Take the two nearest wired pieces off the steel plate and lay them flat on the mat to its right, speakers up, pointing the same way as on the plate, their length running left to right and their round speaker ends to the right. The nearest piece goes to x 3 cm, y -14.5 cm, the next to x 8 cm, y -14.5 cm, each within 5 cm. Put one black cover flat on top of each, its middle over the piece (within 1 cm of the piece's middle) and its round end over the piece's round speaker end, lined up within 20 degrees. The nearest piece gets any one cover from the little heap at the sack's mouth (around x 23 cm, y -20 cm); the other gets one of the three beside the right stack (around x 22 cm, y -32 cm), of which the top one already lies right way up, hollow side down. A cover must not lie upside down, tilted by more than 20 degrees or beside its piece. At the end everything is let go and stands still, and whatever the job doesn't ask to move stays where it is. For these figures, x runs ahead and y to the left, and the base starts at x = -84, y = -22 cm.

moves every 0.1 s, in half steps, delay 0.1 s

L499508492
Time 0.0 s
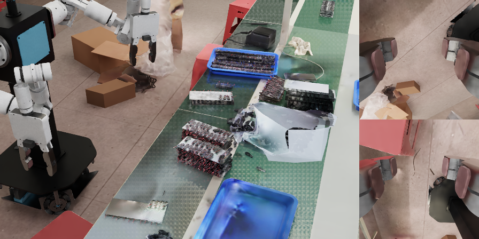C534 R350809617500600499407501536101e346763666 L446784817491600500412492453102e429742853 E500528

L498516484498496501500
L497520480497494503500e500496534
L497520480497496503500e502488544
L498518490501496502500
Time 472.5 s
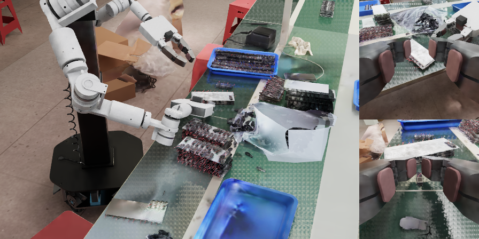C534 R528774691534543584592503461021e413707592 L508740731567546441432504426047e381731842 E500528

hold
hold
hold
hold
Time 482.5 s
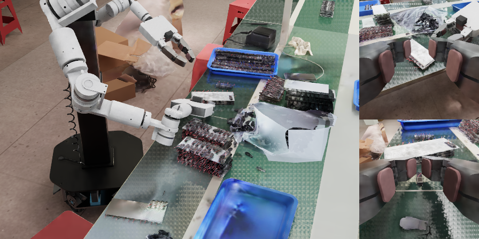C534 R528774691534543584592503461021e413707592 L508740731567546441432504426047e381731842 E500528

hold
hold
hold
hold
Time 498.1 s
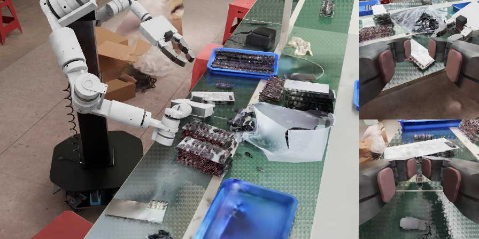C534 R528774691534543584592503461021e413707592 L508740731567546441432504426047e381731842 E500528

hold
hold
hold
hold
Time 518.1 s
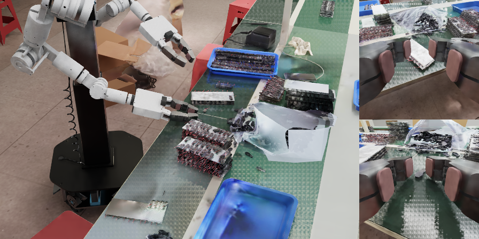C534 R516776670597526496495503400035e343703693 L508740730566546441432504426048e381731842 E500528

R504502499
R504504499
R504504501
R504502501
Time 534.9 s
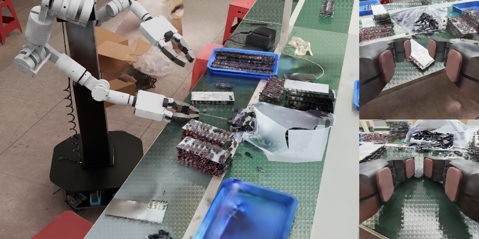C534 R517777670597525496495504400023e346705693 L508740730566546441432504426047e381731842 E500528

R499496504
R497494508
R497488506
R498484502
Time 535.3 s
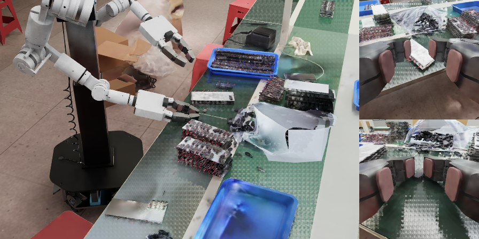C534 R517777670597525496495504400023e345705693 L508740730566546441432504426048e381731842 E500528

R500490500
hold
hold
hold
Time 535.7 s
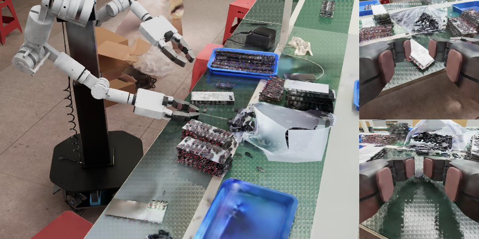C534 R517775670597525496495503400023e344704693 L508740730566546441432504426048e381731842 E500528

hold
hold
hold
hold
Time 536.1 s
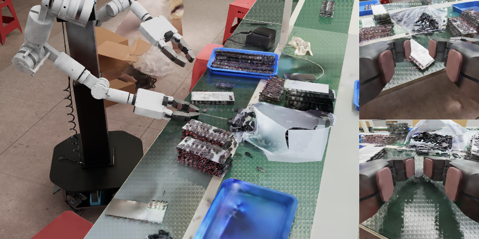C534 R517775670597525496495503400023e344704693 L508740730566546441432504426048e381731842 E500528

hold
hold
hold
hold
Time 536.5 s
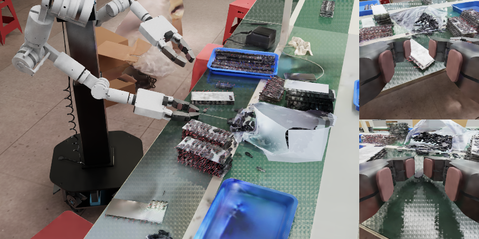C534 R517775670597525496495503400023e344704693 L508740730566546441432504426048e381731842 E500528

hold
hold
hold
hold
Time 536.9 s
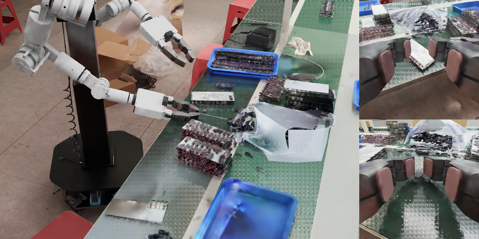C534 R517775670597525496495503400023e344704693 L508740730566546441432504426048e381731842 E500528

hold
hold
hold
hold
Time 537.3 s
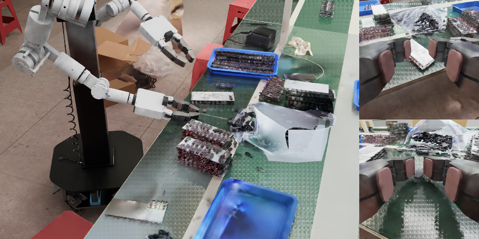C534 R517775670597525496495503400023e344704693 L508740730566546441432504426047e381731842 E500528

hold
hold
hold
hold
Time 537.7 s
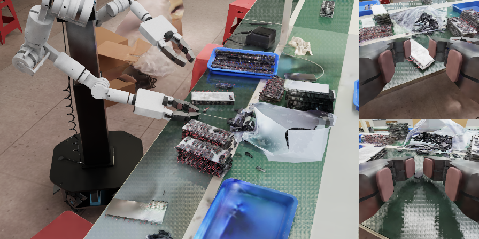C534 R517775670597525496495503400023e344704693 L508740730566546441432504426047e381731842 E500528

hold
hold
hold
hold
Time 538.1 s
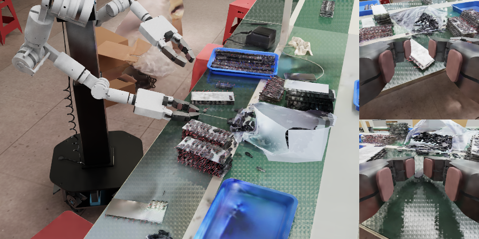C534 R517775670597525496495503400023e344704693 L508740730566546441432504426046e381731842 E500528

hold
hold
hold
hold
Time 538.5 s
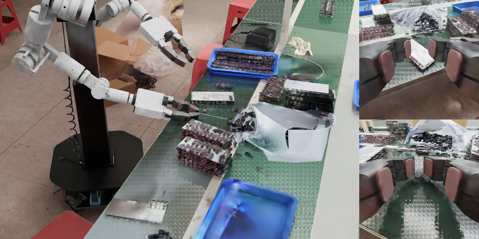C534 R517775670597525496495503400023e344704693 L508740730566546441432504426046e381731842 E500528

hold
hold
hold
hold
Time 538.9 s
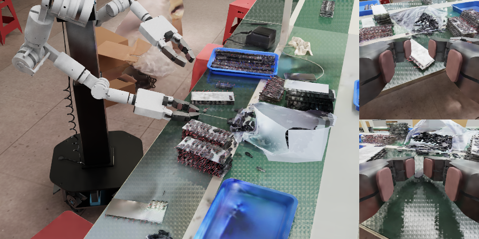C534 R517775670597525496495503400023e344704693 L508740730566546441432504426046e381731842 E500528

hold
hold
hold
hold
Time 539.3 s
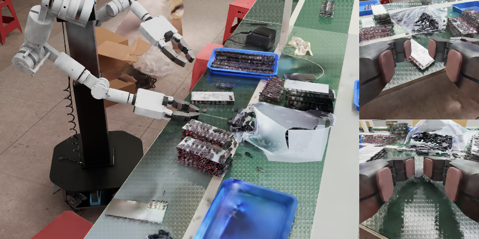C534 R517775670597525496495503400023e344704693 L508740730566546441432504426045e381731842 E500528

hold
hold
hold
hold
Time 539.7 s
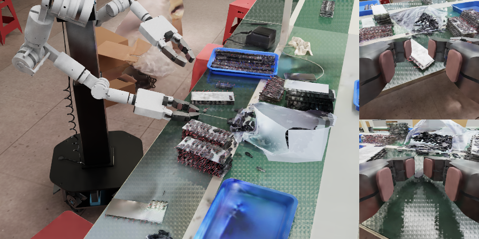C534 R517775670597525496495503400023e344704693 L508740730566546441432504426045e381731842 E500528

hold
hold
hold
hold
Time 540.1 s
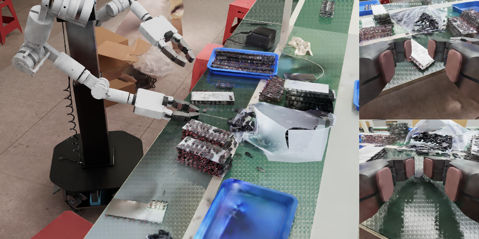C534 R517775670597525496495503400023e344704693 L508740730566546441432504426045e381731842 E500528

hold
hold
hold
hold
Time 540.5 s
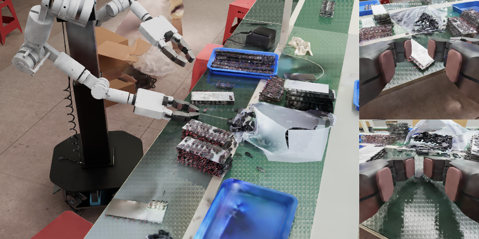C534 R517775670597525496495503400023e344704693 L508740730566546441432504426045e381731842 E500528

hold
hold
hold
hold
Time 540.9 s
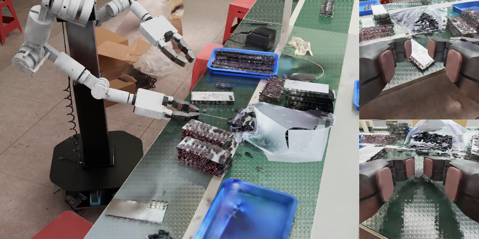C534 R517775670597525496495504400023e344704693 L508740730566546441432504426045e381731842 E500528

hold
hold
hold
hold
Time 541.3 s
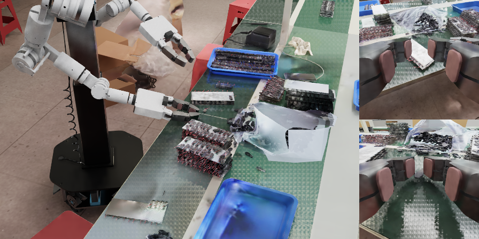C534 R517775670597525496495504400023e344704693 L508740730566546441432504426046e381731842 E500528

hold
hold
hold
hold
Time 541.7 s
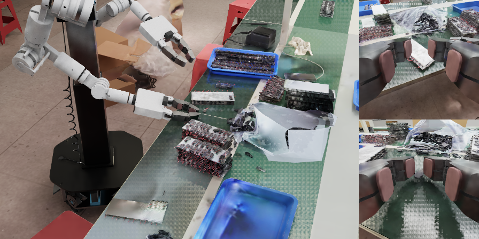C534 R517775670597525496495504400023e344704693 L508740730566546441432504426046e381731842 E500528

hold
hold
hold
hold
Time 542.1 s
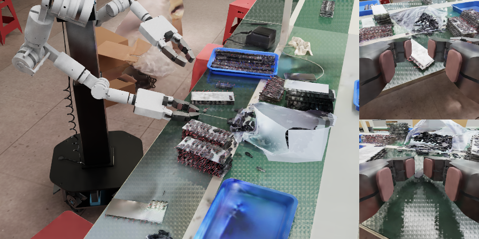C534 R517775670597525496495504400023e344704693 L508740730566546441432504426044e381731842 E500528

hold
hold
hold
hold
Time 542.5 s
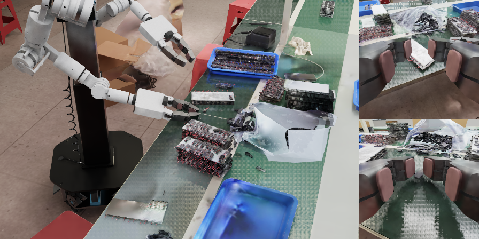C534 R517775670597525496495504400023e344704693 L508740730566546441432504426046e381731842 E500528

hold
hold
hold
hold
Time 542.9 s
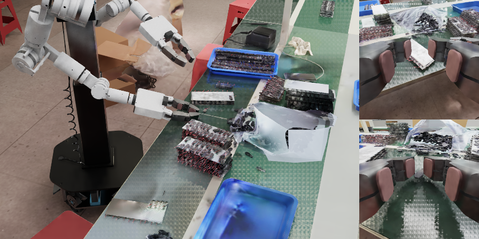C534 R517775670597525496495504400023e344704693 L508740730566546441432504426047e381731842 E500528

hold
hold
hold
hold
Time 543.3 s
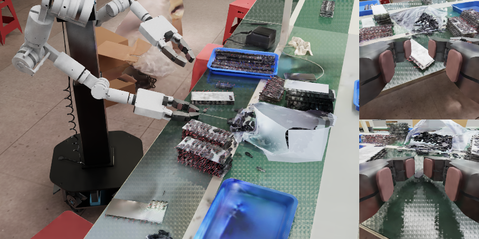C534 R517775670597525496495504400023e344704693 L508740730566546441432504426047e381731842 E500528

hold
hold
hold
hold
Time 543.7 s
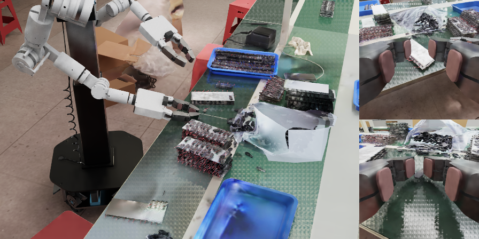C534 R517775670597525496495504400023e344704693 L508740730566546441432504426047e381731842 E500528

hold
hold
hold
hold
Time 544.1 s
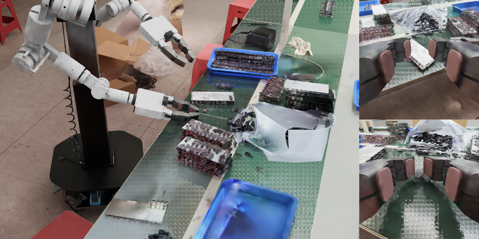C534 R517775670597525496495504400023e344704693 L508740730566546441432504426048e381731842 E500528

hold
hold
hold
hold
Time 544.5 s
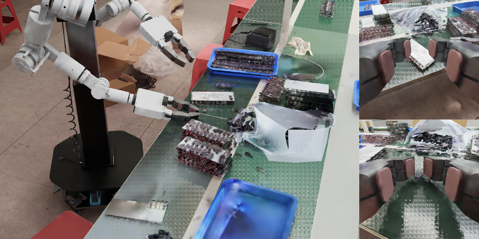C534 R517775670597525496495504400023e344704693 L508740730566546441432504426048e381731842 E500528

hold
hold
hold
hold
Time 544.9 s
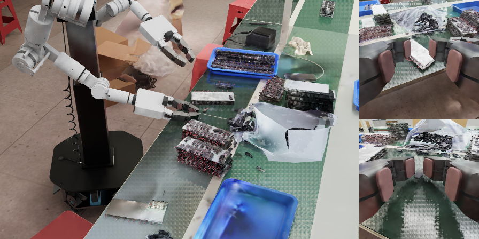C534 R517775670597525496495504400023e344704693 L508740730566546441432504426048e381731842 E500528

hold
hold
hold
hold
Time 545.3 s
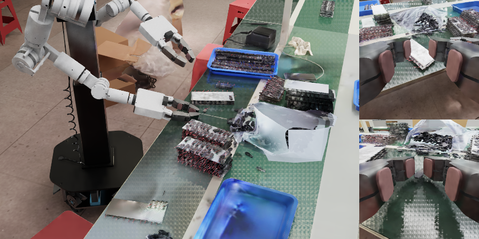C534 R517775670597525496495504400023e344704693 L508740730566546441432504426048e381731842 E500528

hold
hold
hold
hold
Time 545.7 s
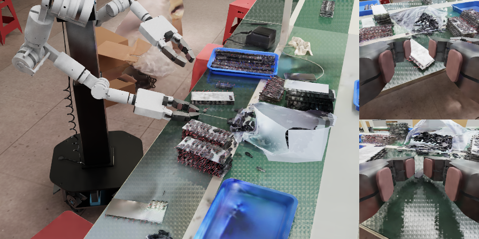C534 R517775670597525496495504400023e344704693 L508740730566546441432504426047e381731842 E500528

hold
hold
hold
hold
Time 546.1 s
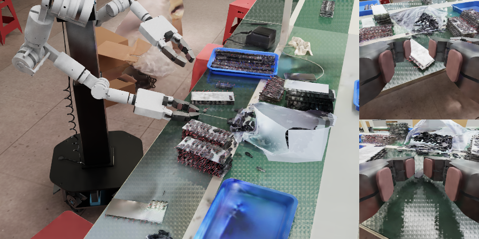C534 R517775670597525496495504400023e344704693 L508740730566546441432504426047e381731842 E500528

hold
hold
hold
hold
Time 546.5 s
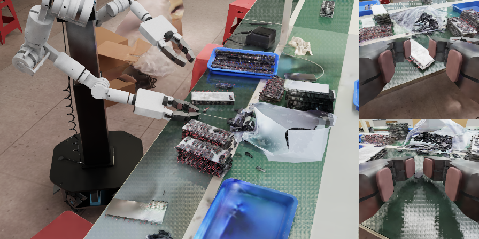C534 R517775670597525496495504400023e344704693 L508740730566546441432504426047e381731842 E500528

hold
hold
hold
hold
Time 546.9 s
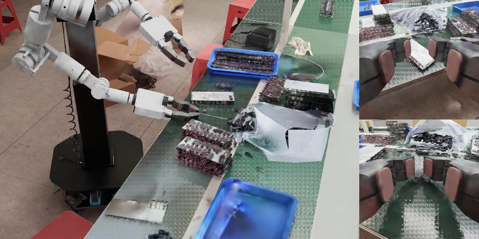C534 R517775670597525496495504400023e344704693 L508740730566546441432504426046e381731842 E500528

hold
hold
hold
hold
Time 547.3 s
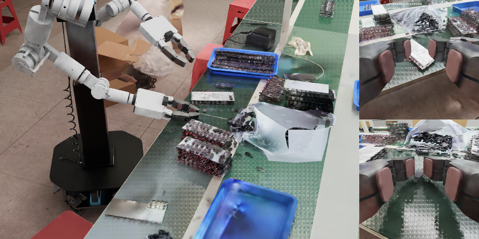C534 R517775670597525496495504400023e344704693 L508740730566546441432504426046e381731842 E500528

hold
hold
hold
hold
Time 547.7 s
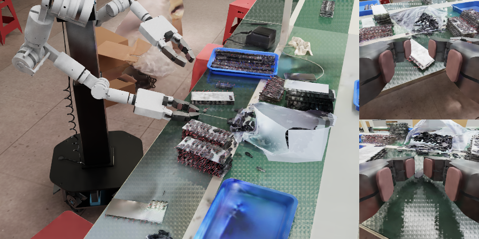C534 R517775670597525496495504400023e344704693 L508740730566546441432504426046e381731842 E500528

hold
hold
hold
hold
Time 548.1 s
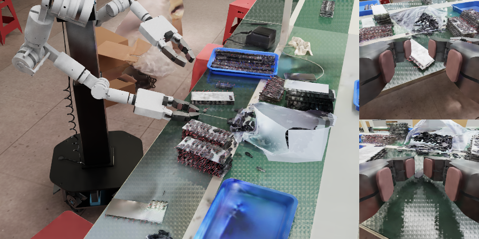C534 R517775670597525496495504400023e344704693 L508740730566546441432504426046e381731842 E500528

hold
hold
hold
hold
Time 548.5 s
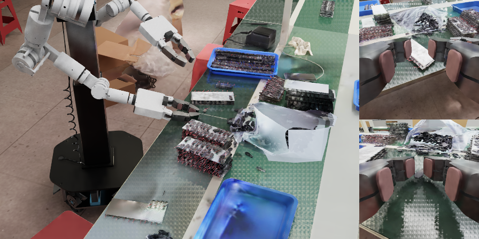C534 R517775670597525496495504400023e344704693 L508740730566546441432504426045e381731842 E500528

hold
hold
hold
hold
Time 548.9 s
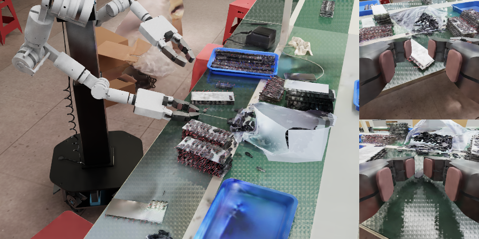C534 R517775670597525496495504400023e344704693 L508740730566546441432504426045e381731842 E500528

hold
hold
hold
hold
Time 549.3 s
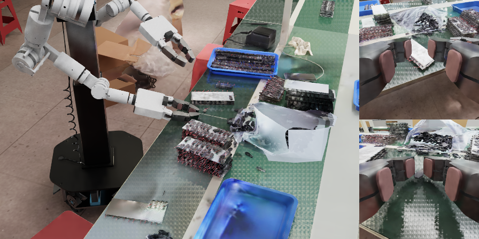C534 R517775670597525496495504400023e344704693 L508740730566546441432504426045e381731842 E500528

hold
hold
hold
hold
